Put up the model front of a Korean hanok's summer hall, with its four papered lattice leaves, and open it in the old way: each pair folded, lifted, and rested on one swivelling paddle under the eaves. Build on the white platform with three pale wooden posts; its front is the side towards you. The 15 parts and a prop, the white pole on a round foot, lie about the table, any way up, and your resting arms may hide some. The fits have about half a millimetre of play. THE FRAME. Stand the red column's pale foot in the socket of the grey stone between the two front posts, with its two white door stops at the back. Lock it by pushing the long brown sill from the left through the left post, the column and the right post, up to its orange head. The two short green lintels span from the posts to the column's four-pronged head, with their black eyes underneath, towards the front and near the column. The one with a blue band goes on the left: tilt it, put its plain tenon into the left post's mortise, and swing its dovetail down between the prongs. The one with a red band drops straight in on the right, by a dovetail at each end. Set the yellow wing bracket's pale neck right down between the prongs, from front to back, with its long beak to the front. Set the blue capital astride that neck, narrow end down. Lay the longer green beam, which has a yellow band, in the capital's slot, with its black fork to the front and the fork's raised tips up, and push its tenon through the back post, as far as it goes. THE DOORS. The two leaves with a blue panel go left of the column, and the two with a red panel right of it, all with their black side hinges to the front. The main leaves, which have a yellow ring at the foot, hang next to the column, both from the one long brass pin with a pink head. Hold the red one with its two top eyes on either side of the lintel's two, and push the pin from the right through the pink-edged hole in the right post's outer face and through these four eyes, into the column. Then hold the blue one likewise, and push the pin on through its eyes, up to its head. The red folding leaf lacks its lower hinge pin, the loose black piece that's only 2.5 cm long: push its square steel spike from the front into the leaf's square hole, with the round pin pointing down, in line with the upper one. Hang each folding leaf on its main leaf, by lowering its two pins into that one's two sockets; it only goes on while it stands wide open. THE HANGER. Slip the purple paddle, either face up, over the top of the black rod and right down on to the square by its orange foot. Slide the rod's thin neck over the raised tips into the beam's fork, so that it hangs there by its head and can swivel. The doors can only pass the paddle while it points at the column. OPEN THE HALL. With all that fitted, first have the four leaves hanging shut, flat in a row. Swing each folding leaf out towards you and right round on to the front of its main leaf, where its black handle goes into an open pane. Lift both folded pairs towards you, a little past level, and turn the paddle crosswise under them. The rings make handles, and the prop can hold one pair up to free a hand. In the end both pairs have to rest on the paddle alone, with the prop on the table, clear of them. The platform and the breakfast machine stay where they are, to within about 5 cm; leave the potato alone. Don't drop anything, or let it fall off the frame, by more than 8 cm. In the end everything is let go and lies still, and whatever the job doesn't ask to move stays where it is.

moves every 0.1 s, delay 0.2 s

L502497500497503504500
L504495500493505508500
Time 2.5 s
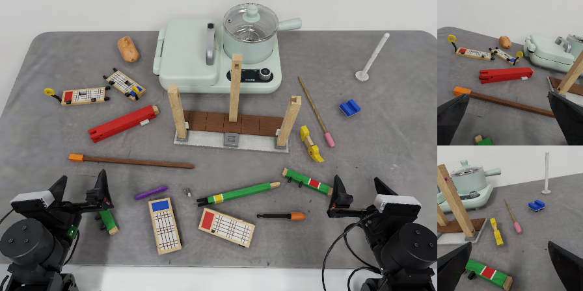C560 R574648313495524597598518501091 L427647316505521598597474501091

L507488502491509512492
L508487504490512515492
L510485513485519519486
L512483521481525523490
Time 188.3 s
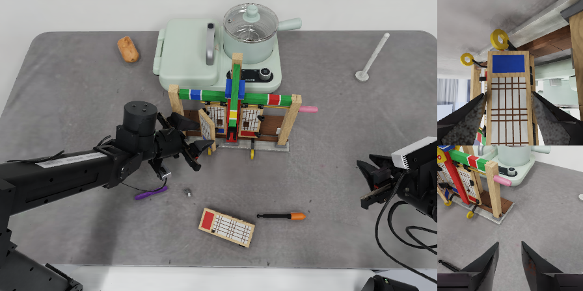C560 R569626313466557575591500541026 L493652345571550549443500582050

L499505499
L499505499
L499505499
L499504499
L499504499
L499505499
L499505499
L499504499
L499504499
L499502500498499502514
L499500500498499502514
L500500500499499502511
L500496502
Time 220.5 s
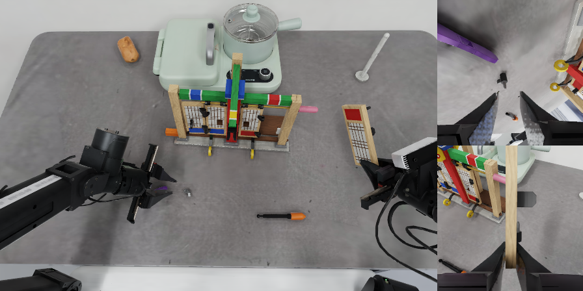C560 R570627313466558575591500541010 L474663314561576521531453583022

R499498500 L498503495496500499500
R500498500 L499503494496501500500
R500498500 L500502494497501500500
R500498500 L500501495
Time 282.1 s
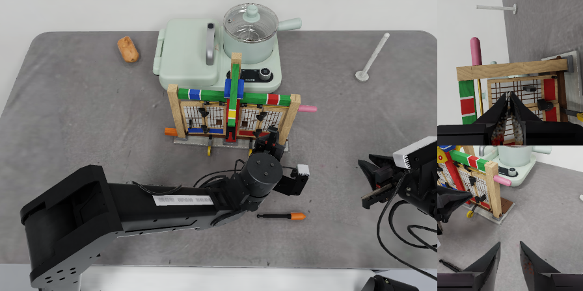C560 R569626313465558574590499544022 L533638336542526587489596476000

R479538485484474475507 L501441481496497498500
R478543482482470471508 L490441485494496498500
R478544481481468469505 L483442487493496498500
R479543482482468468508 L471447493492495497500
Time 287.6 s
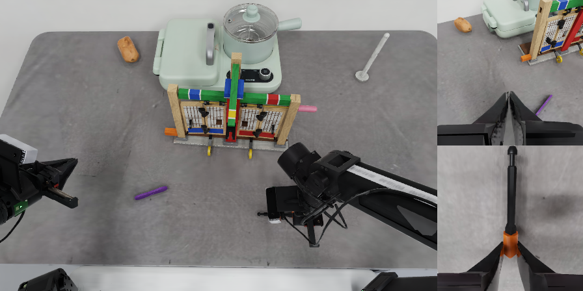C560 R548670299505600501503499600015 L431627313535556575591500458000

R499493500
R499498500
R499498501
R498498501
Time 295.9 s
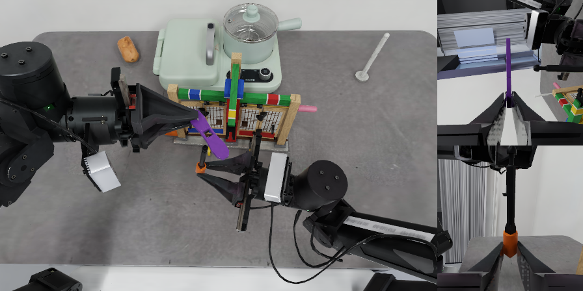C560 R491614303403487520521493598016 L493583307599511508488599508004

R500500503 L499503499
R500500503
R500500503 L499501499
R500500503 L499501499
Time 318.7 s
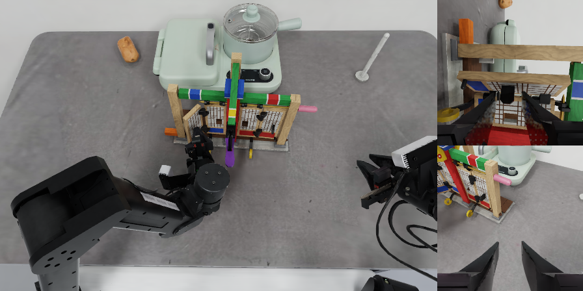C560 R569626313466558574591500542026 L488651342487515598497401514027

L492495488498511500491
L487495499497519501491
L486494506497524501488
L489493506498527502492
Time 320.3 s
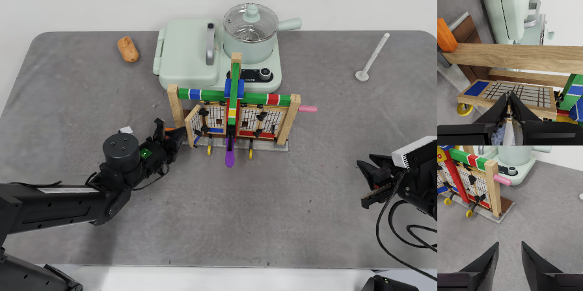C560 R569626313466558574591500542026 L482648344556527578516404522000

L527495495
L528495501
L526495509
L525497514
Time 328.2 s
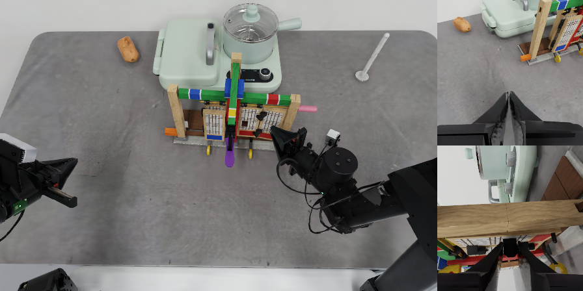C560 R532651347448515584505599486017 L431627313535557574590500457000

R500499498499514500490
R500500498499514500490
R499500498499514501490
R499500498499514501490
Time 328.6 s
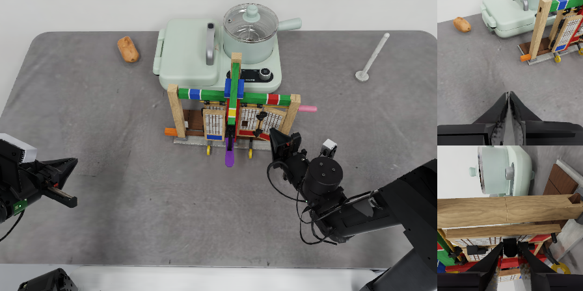C560 R532651345464515592504599485017 L431627313535557574590500457000

R498500498500514500490
R498500498500514500490
R498500498499514500490
R498500498499514500490
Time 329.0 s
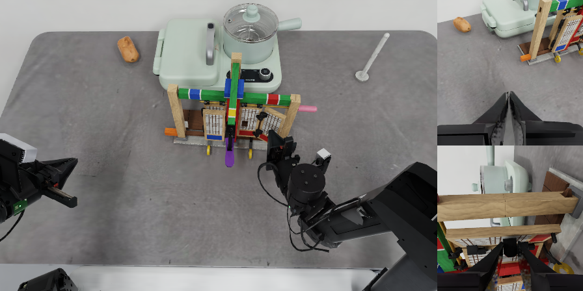C560 R531651344483515597501599485017 L431627313535557574590500457000

R498500498499514500490
R498500498499514500490
R497500498499514500490
R497500498500514500490
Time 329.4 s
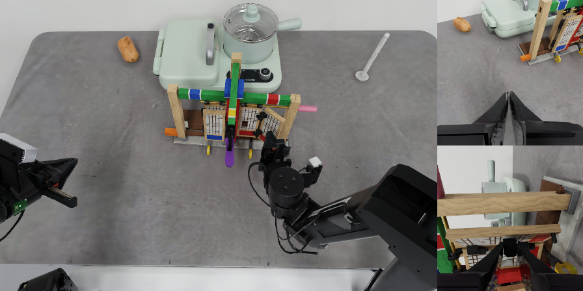C560 R530651343500516599498599484017 L431627313535557574590500457000

R497500499500514501490
R497500499500514501490
R497500499499514500490
R497500499499514500490
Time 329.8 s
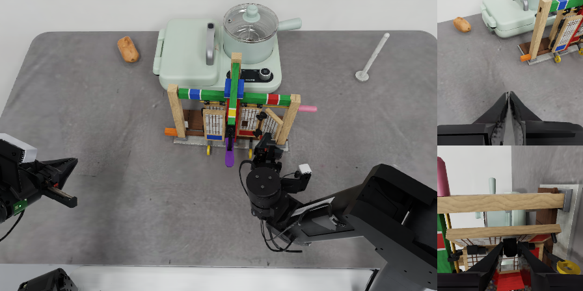C560 R529651342518516597496599485017 L431627313535557574590500457000

R498500499500508501514
R499500500500503501511
R500500500500501500508
hold
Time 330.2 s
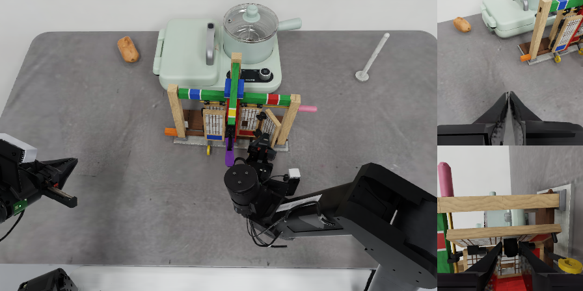C560 R528651342529516594493599486027 L431627313535557574590500457000

hold
hold
R497500491
R494498482
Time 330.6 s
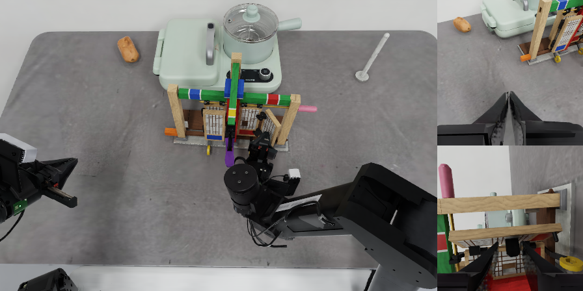C560 R528651342530516594492599486027 L431627313535557574590500457000

R494496477499498500500
R497496477499497500500
R506496487498489499492
R514495497497482498492
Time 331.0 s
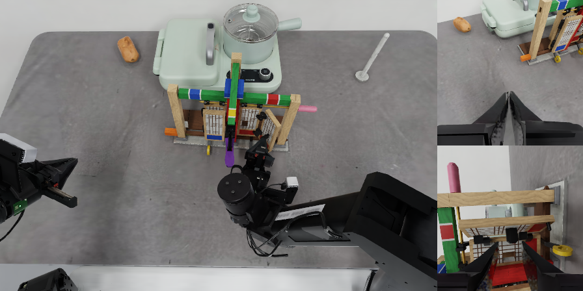C560 R526649335527517595493599485027 L431627313535557574590500457000

R515493504497476498487
R511492505498473498491
R510493504498473498491
R510493503497472498495
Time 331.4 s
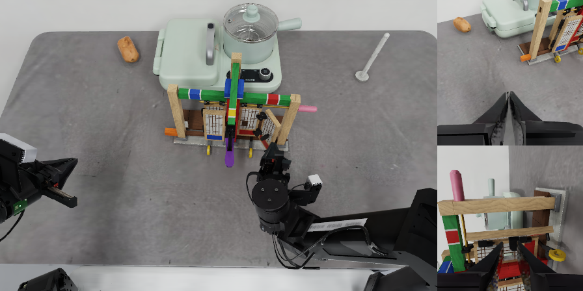C560 R533648334504520598498598480012 L431627313535557574590500457000

R511494502497472498492
R510497501496471497495
R502500506497476497500
R496503510498480498500
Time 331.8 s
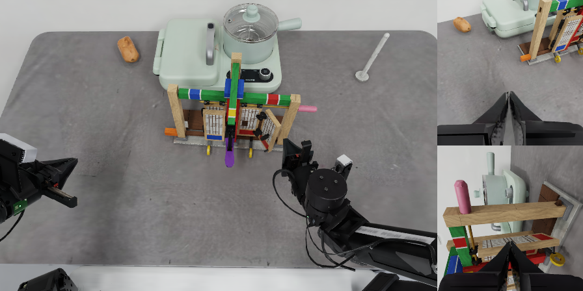C560 R540645337474523594505597477000 L431627313535557574590500457000

R488503514499488499500
R482500515501494500500
R477497502502497500500
R476495489
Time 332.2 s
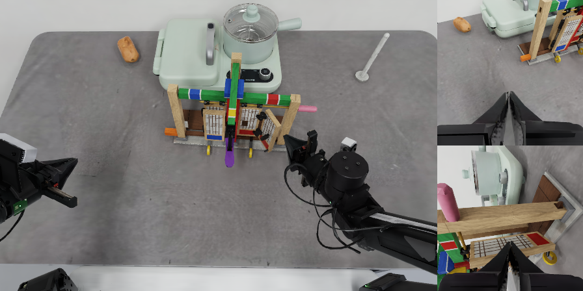C560 R537648341460528587511596474000 L431627313535557574590500457000

R475494488
R474495491
R473495500
R472495506
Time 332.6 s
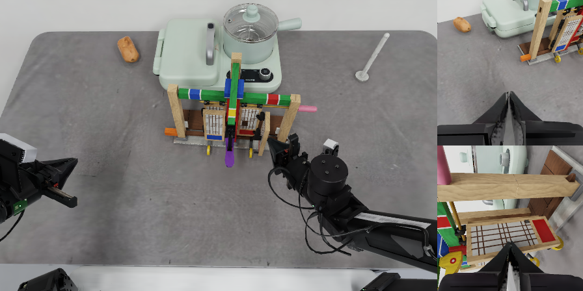C560 R528647337458528586512596475000 L431627313535557574590500457000

R474496513
R477496518
R484496518
R489496516
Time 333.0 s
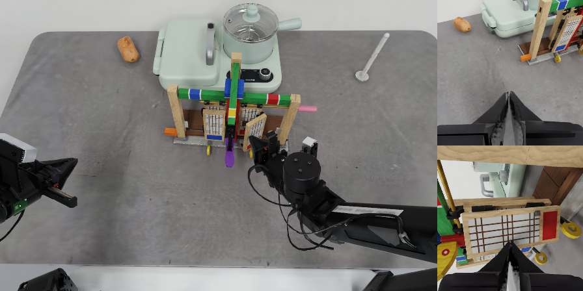C560 R517647341459528587512596475000 L431627313535557574590500457000

R497495505
R502493495
R503495493
R501498497
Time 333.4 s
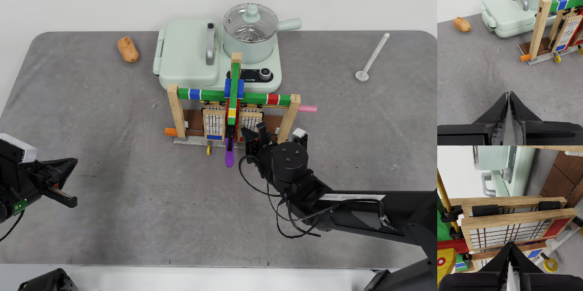C560 R515646344459527587511596476000 L431627313535557574590500457000

hold
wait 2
R505493490
R510488482
R516472485502501498514
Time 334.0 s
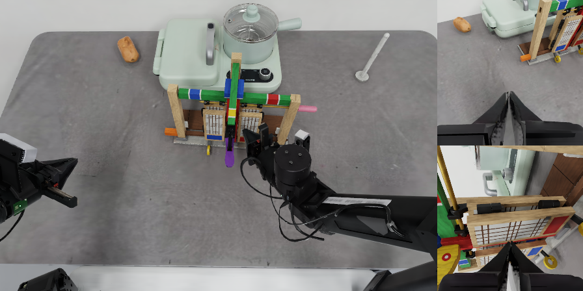C560 R516645342458527587511596476000 L431627313535557574590500457000

R519461493502501495507
R530454501504501489506
R540454504505501484500
R546464510506501478506
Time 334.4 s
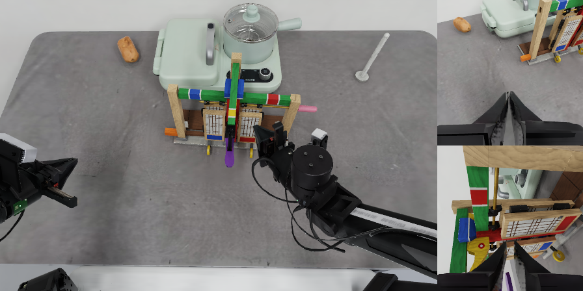C560 R524630339462524589514597480007 L431627313535557574590500457000

R548472516506501474506
R547482524506500472508
R545485528507500472505
R546491534507499471507
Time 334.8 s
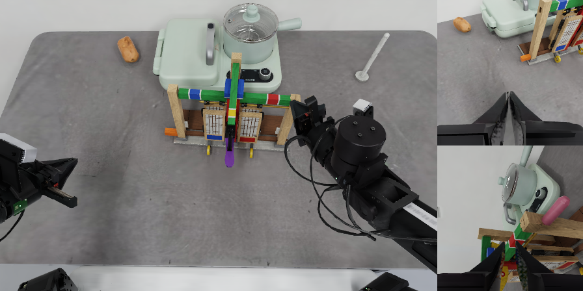C560 R543618345473527592540590485014 L431627313535557574590500457000

R550494539507499470505
R552499542507499471506
R551501543507499472500
R551505542506499473506
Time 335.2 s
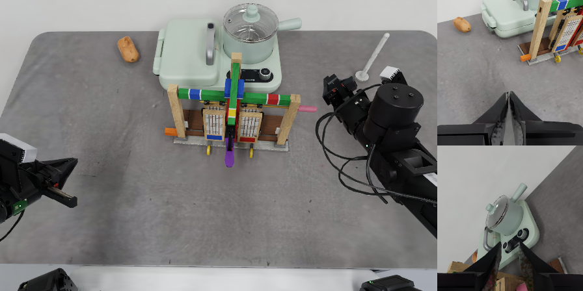C560 R563618359485530594569572488022 L431627313535557574590500457000

R551508541506499474500
R551513539505499475506
R550516539504499476500
R548522537504499477500
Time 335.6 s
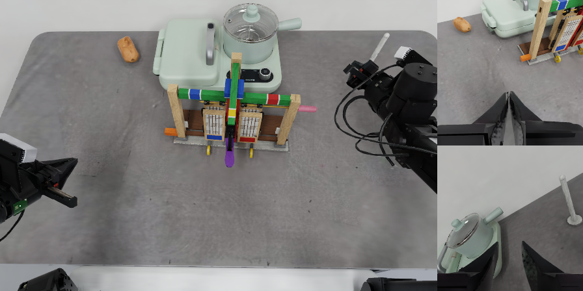C560 R584624374496530595587548489029 L431627313535557574590500457000

R547526536503499478500
R543533536503499479500
R539536536503499479500
R527540535502499482500
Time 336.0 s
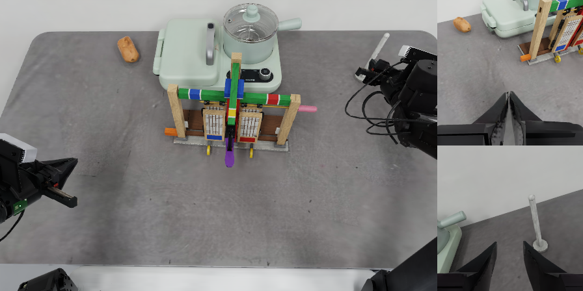C560 R600635386504530595596526488031 L431627313535557574590500457000

R519539534502499484500
R509529526502499488500
R503519517502500492500
R499505510502500496500
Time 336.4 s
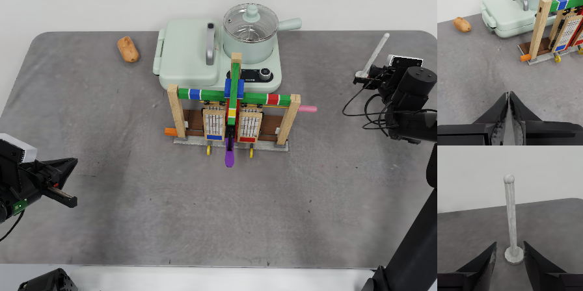C560 R611654399509529595599505489031 L431627313535557574590500457000

R499501506502500498500
R500500504
R500501503
R499501503
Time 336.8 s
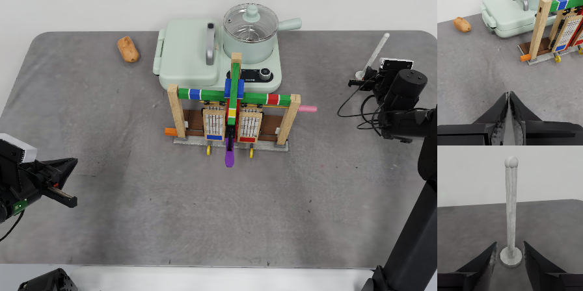C560 R611656401511527596599502488031 L431627313535557574590500457000

R499500503
R499500503
R499499502
R499499502
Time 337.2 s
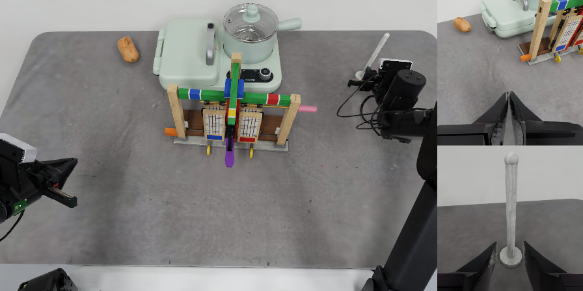C560 R611656402511527596599502488031 L431627313535557574590500457000

R499500502
R500499502
R500499502
hold
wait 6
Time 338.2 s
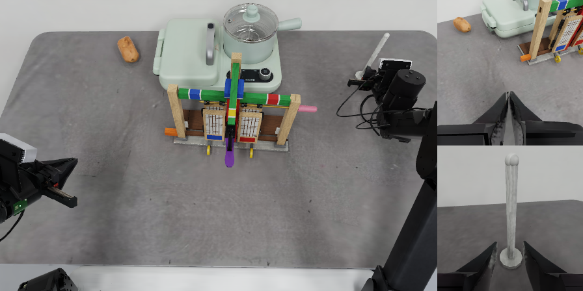C560 R611656402511527596599501488031 L431627313535557574590500457000

hold
R501503508500499499500
R501505517
R501508521499498499500
R500509521
R499508517
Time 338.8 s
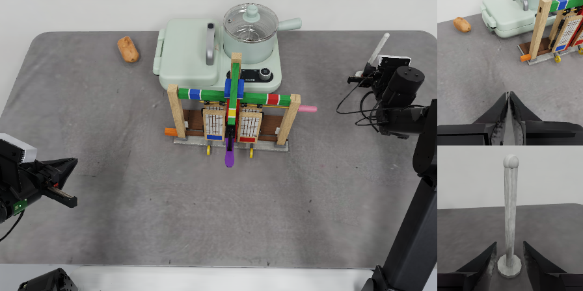C560 R612657408511525596599500489031 L431627313535557574590500457000

R499508513
R498505507499498501470
R498504502499499501470
R498503500499499500483
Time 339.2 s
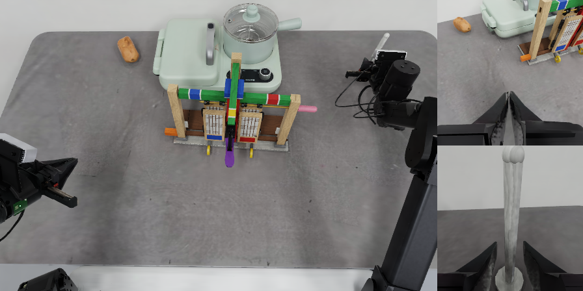C560 R612659413510526596600500490018 L431627313535557574590500457000

R499502500499499500489
R499502500499499500489
R499502500499500500489
R499490499 L499489507499500502514
